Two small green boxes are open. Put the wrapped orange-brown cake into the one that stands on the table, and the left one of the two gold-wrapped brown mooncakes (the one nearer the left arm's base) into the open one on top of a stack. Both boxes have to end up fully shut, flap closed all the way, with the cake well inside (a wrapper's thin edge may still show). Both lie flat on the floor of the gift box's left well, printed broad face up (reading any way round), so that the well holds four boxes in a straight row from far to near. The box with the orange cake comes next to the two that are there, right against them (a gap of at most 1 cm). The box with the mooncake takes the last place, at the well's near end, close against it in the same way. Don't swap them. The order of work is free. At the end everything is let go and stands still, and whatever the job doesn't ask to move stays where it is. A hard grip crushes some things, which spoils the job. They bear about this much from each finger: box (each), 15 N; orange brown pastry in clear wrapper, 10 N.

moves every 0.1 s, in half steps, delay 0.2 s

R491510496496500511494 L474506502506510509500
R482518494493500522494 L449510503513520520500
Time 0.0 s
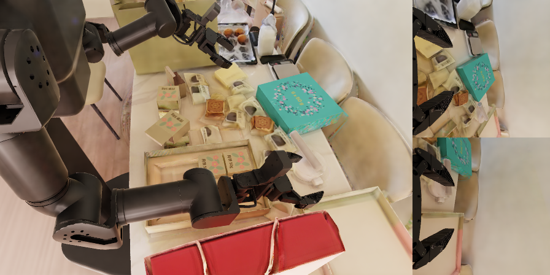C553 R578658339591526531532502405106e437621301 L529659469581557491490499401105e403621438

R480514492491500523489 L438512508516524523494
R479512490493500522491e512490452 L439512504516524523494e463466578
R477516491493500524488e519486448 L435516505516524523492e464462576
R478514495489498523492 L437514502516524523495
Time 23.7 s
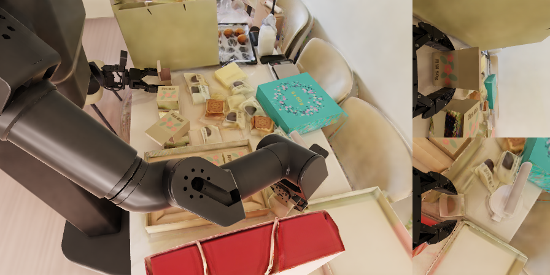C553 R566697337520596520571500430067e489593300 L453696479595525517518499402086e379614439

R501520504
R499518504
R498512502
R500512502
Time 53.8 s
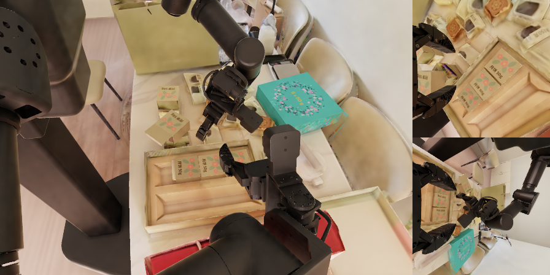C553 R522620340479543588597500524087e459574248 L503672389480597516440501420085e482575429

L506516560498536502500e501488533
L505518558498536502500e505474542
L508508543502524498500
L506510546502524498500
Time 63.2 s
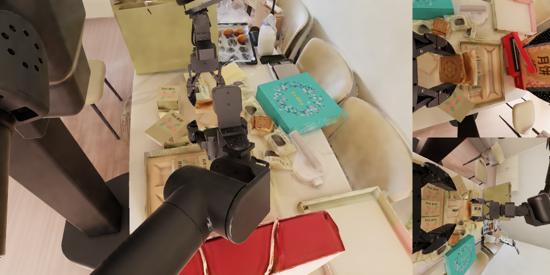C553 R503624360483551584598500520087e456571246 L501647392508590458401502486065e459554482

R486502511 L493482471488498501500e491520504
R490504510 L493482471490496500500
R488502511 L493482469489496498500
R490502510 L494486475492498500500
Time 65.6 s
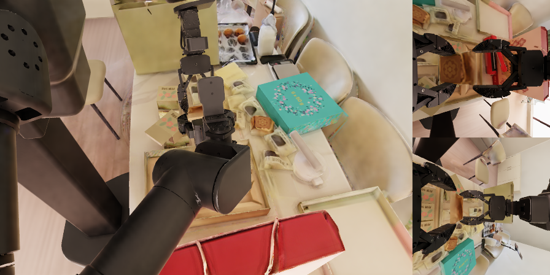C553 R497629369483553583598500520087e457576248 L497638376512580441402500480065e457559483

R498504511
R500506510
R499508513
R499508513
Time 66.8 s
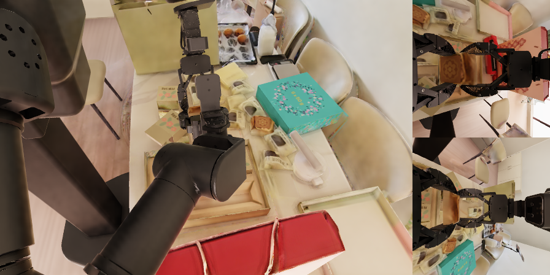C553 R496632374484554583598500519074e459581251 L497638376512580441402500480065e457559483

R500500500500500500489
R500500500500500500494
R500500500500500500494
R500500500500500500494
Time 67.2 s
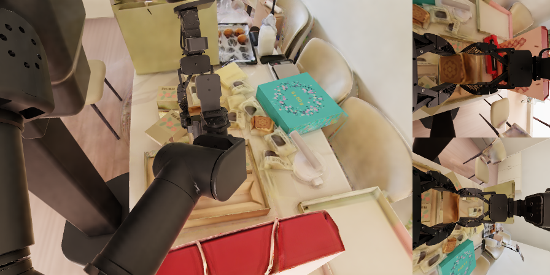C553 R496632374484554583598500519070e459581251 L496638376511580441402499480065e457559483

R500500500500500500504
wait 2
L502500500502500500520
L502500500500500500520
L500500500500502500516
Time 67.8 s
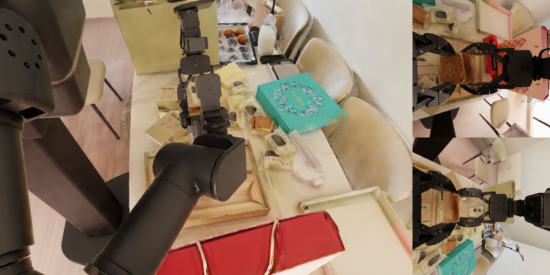C553 R496632374484554583598500519070e459581251 L497638376512580441402500480066e457559483

L494502501500502502506
L494502501
L496502501
hold
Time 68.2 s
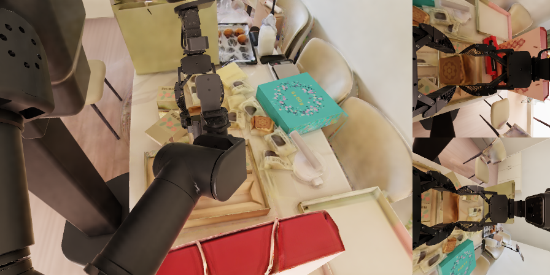C553 R496632374484554583598500519070e459581251 L497637376512580441402500480084e457559483

hold
L491474523
L484446545
L483458543513510495505
L480486527523522491505
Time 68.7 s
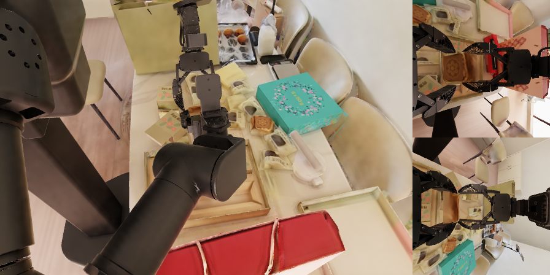C553 R496632374484554583598500519070e459581251 L495635379510580441402499481084e456557484

L473506514527530492508
L469516515527528494506
L468520511527528494508e536490471
L466522512527528494506
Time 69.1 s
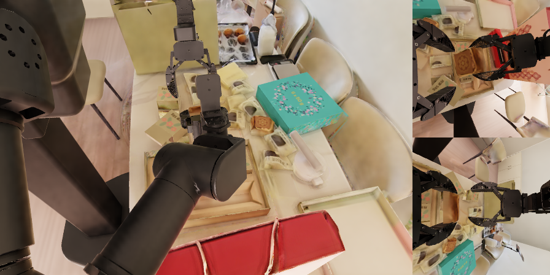C553 R496632374484554583598500519070e459581251 L490633385506588454400505496091e457551484

L465524508525528494508
L465528510525528494506
L466534512527530494505
L463538510527530494500
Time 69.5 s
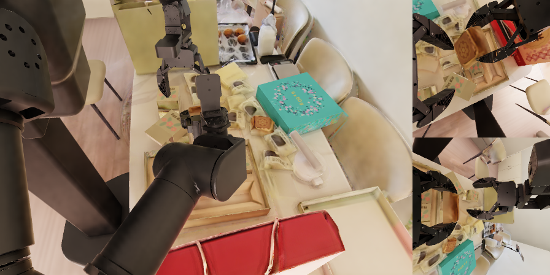C553 R496632374484554583598500519070e459581251 L483639388503596473402509520100e467548475

L463542508527528494500
L465546508527528494500
L464546506524526497500
L468542503520522497500
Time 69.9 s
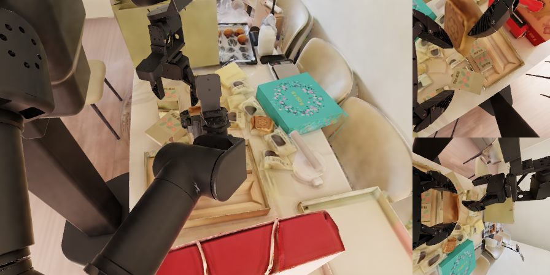C553 R496632374484554583598500519070e459581251 L478646391505599490408508538103e475548464

L476536501516518498500
L483520498508510500500e518494455
L490516500508508498500e515490460
L496516501509510496500
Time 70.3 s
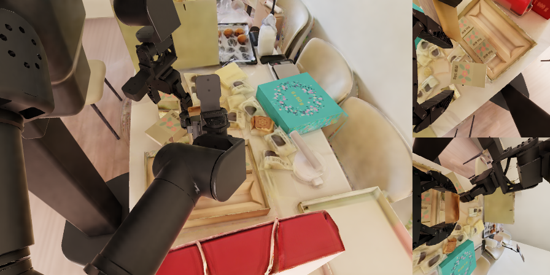C553 R496632374483554583598500519070e459581251 L472653392506600503415503552103e482551451

L490516502508508498500
L488516501506506499500
L490514500506506499500e508500465
L488514501506508501500e510494461
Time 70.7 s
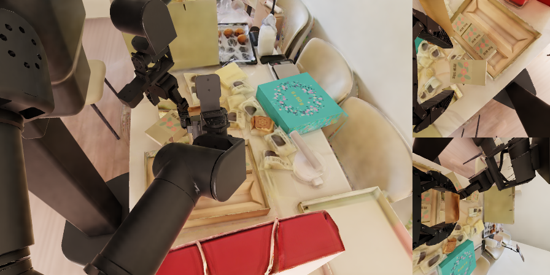C553 R496632374484554583598500519070e459581251 L471656392508599508418502557103e485550444

L494512501508508498500
L494510501506504499500
L493506497
L498502498e503492493
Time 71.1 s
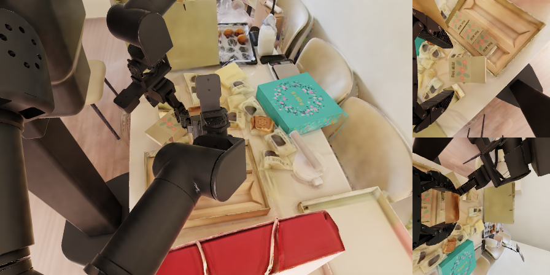C553 R496632374484554583598500519070e459581251 L469659393510599512420500560103e486551438

Le501490494
hold
hold
hold
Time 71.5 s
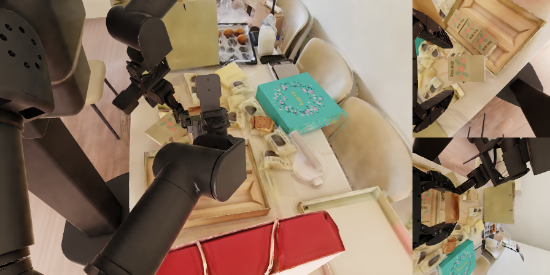C553 R496632374484554583598500519070e459581251 L469659393510599513420500561103e486551436

hold
L498528502
L501550504
L496540509
L497532507
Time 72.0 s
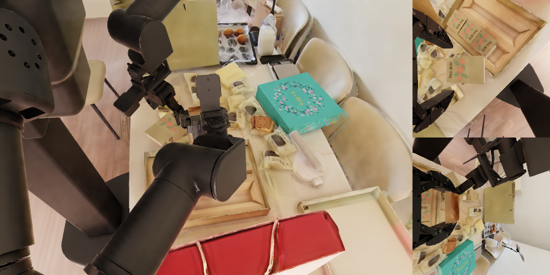C553 R496632374484554583598500519070e459581251 L469662392510599512421500561103e486552436

L503532503
L501532506
L501520504
L498516502
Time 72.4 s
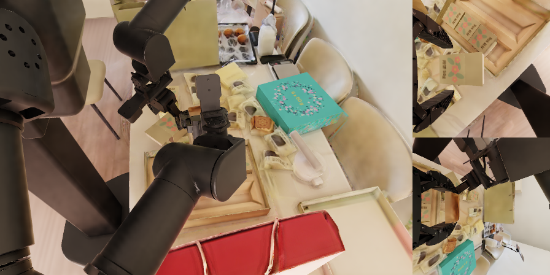C553 R496632374484554583598500519070e459581251 L469669394510599513420500561103e486556435

L500516502e496512511
L500516502e496514511
L499516506
L501516506
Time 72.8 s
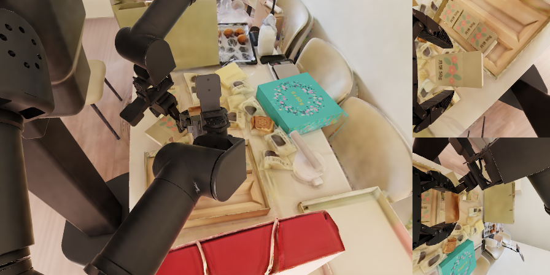C553 R496632374484554583598500519070e459581251 L470673394510599512421500561103e486558435

L499516504
L498512502
L498506500498500500495e496506511
L500502500498500500495e498504511
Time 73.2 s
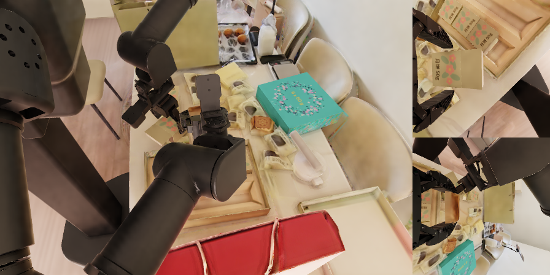C553 R496632374484554583598500519070e459581251 L470675395510599513420500561103e485560435

L497500503500500502495
L500500500500500500491
L502500500500500500491
L500500502500500500491
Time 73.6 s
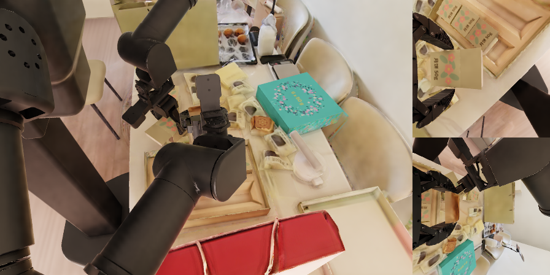C553 R496632374484554583598500519070e459581251 L470676394509599512420500561098e485561436

L500500502500500500491
L500500500500500500491
L502500500500500500491
L502500500500500500493
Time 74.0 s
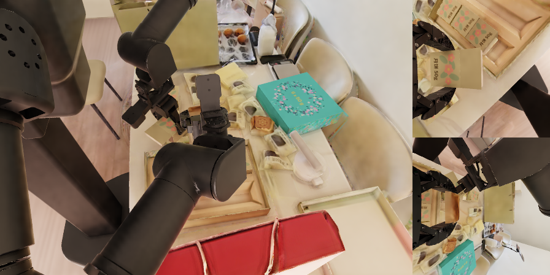C553 R496632374484554583598500519070e459581251 L470676394509599512421500561087e485561436

L500500500500500500495
L500500500500500500495
L500500500500500500506
hold
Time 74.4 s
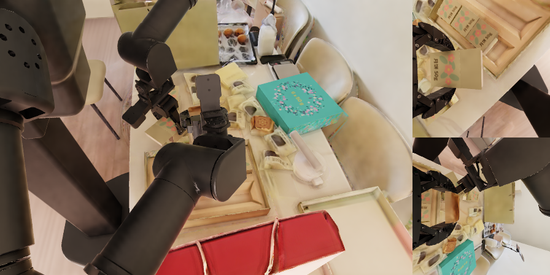C553 R496632374484554583598500519070e459581251 L470676394509599512421500561086e485561436

hold
hold
L500466510496498501500
L502434518494496501500
L511438522482488504500
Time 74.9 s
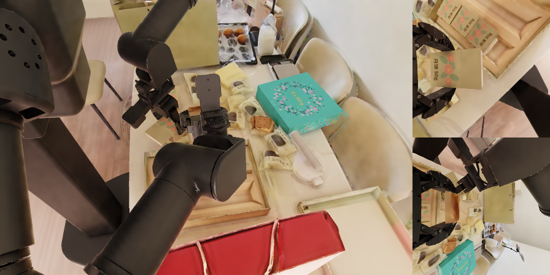C553 R496632374484554583598500519070e459581251 L469675395509599512420500561086e485559438

L517460523472480504500
L521472536470476505500
L516476535471476507500
L519480537473476506500
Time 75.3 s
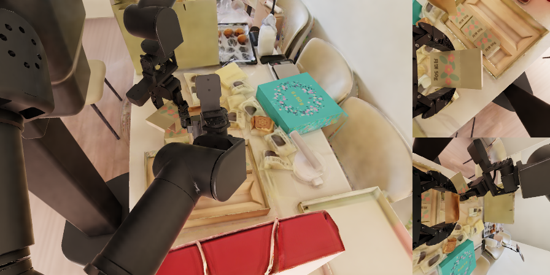C553 R496632374484554583598500519070e459581251 L471665399505600498415506552086e479548456

L520482532471478507500
L520486526471476509500e408494591
L524490523473474506500e411510578
L525496513471476507500
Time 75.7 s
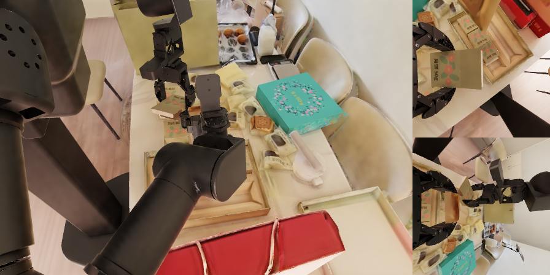C553 R496632374484554583598500519070e459581251 L475661404502597476407510536086e464542478

L526500506471478507500
L531504499471476507500
L525508494471476509500
L528514487471476509500
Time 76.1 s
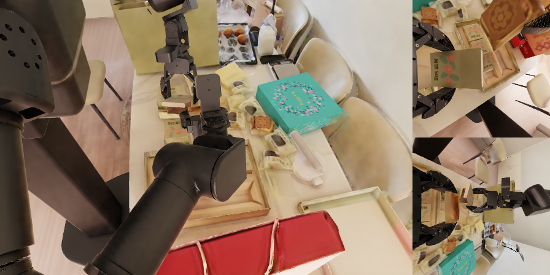C553 R496632374484554583598500519070e459581251 L480660405503590456402512518086e449545489

L530516481471476507500
L532518476469476507500
L532518476469478507500
L529514475473478506500
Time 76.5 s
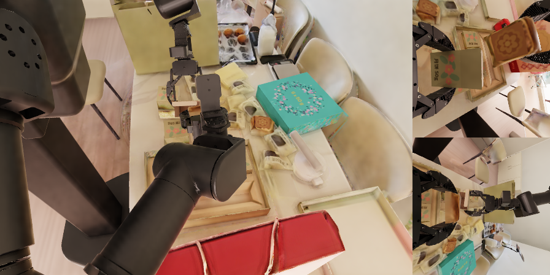C553 R496632374484554583598500519070e459581251 L486662402507578438400508499086e445552492

L524506472475480508500
L514502480485490506500
L511486475490494502500e496514499
L511464460490494500500e494508501
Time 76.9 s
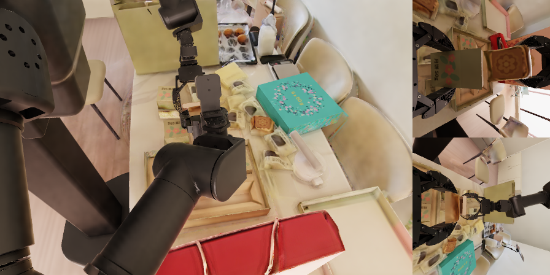C553 R496632374484554583598500519070e459581251 L491663397513566426401501484086e445559491

L507472470492496502500
L504490489
hold
hold
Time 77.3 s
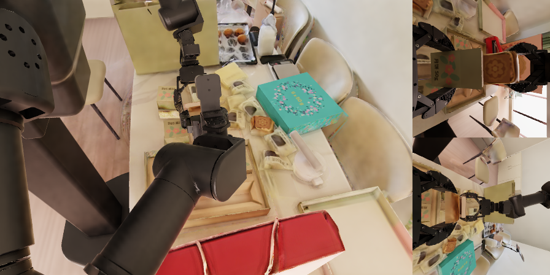C553 R496632374484554583598500519070e459581251 L493659392515562423402499480086e445561490

hold
R499504504
R498508509
R497510507
R499514506
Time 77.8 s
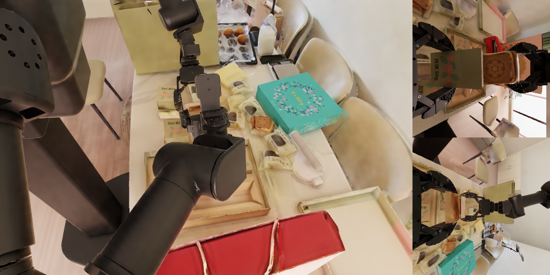C553 R496632375484554583598500519070e459582252 L493659392515562423402499480086e445561490

R500516508
R499512506
R499512506
R500514508498500502500
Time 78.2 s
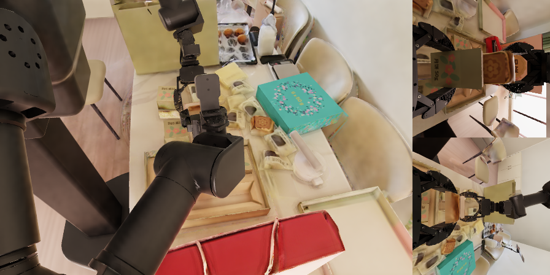C553 R495634377484553583598500519070e459584253 L493659392515562423402499480086e445561490

R497512507
R497512507
R497514507
R497512507
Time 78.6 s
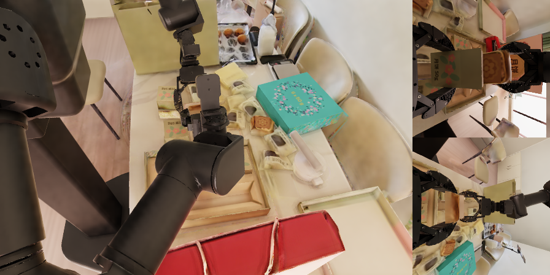C553 R495635378483553583598501519070e460586255 L493659392515562423402499480086e445561490

R499512506
R500514508
R497514507
R497514505
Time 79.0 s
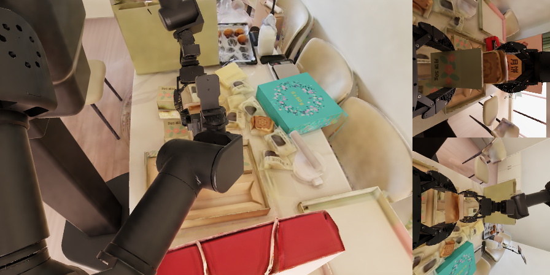C553 R495637380483553583598501520070e460587256 L493659392515562423402499480086e445561490

R497514505
R497514505
R497514505
R497516505
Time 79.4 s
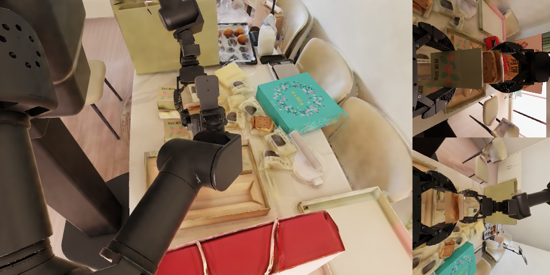C553 R495639381483554583598501519070e460589257 L493659392515562423402499480086e445561490

R497514505
R497516505
R497518505
R495516505
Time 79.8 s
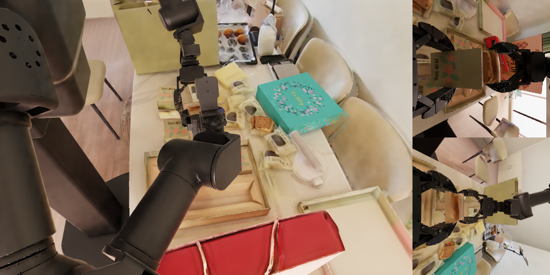C553 R495641383483554583598501519070e460590258 L493659392515562423402499480086e445561490

R495514505
R495516505
R497516503
R497516505
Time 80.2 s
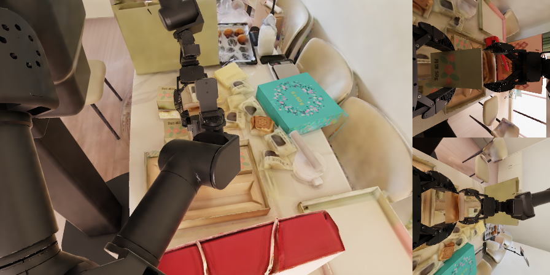C553 R494643384483554583598501519070e460592260 L493659392515562423402499480086e445561490

R497516505
R495514505
R495516505
R495518505
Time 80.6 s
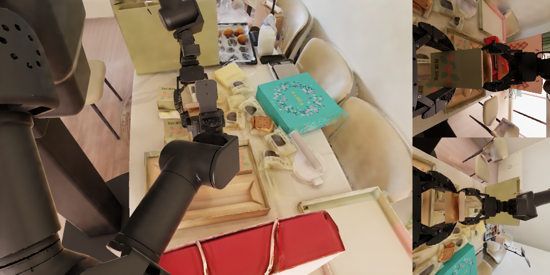C553 R494645385483554583598501519070e460593261 L493659392515562423402499480086e445561490

R495516503
R497516503
R497516505
R495516505
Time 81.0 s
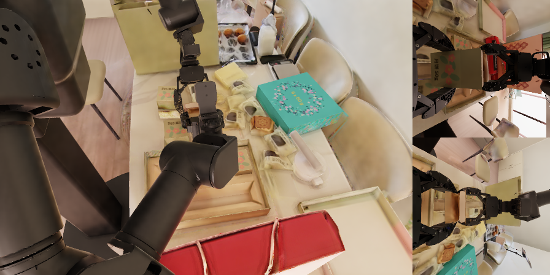C553 R494647386483554583598501519070e460594262 L493659392515562423402499480086e445561490

R497510503500500500514
R496506499500500500512
R497506497500500500509
R497506497
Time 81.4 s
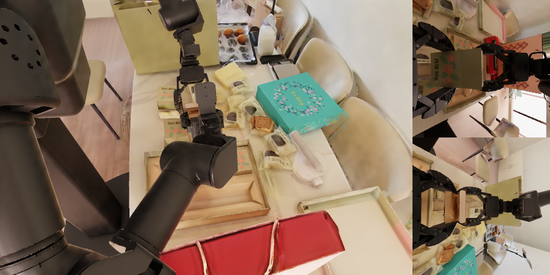C553 R494648387483553583598501519075e460595263 L493659392515562423402499480086e445561490

R499508496
R499508496
R499506496
R497504497
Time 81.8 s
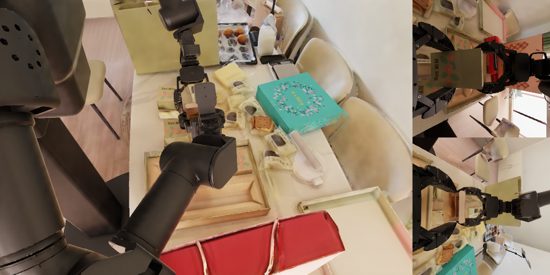C553 R494649388483553583598500519081e460595263 L493659392515562423402499480086e445561490

R500504498
hold
hold
hold
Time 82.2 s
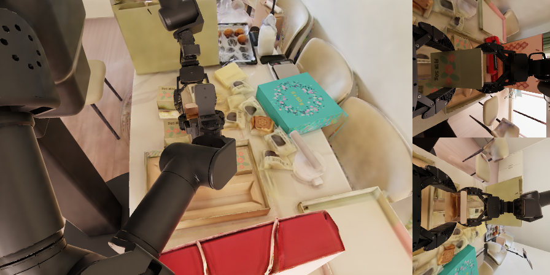C553 R493649387483553583598501519081e460595263 L493659392515562423402499480086e445561490

hold
R504474481487498499500
R507452459475498498500
R514424464482496494500
R513420475490498494500
R507434503495500497494
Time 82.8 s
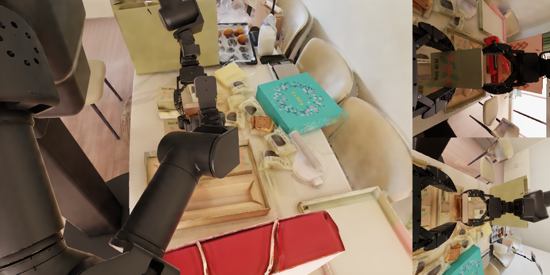C553 R494644382482562576598503520081e463591261 L493659392515562423402499480086e445561490

R500444529499500496494
R493458551502498498488
R491470558502498500488
R487496552502498500488
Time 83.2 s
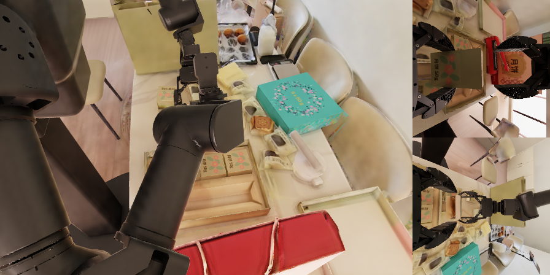C553 R494633383483565574598503520076e468588262 L493659392515562423402499480086e445561490

R487518542502498500488
R496534509500500500488
R503536485500500500488
R505540470498502500488
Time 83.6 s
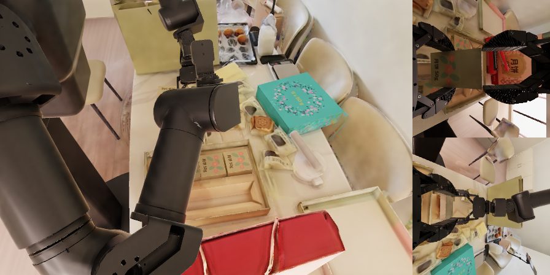C553 R493633392483564575598501521061e471593268 L493659392515562423402499480086e445561490

R504538470498502502488
R499526480498500502489
R500524484498500500493
R501522487
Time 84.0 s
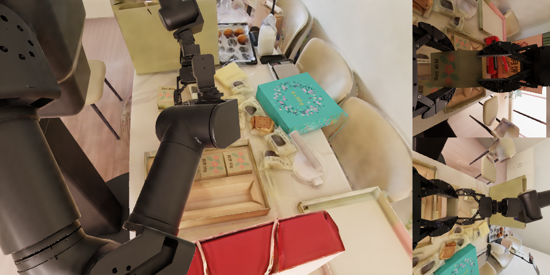C553 R493640388483564575598501521046e468592265 L493659392515562423402499480086e445561490

R501524485
R500518490
R499516494
R499516496
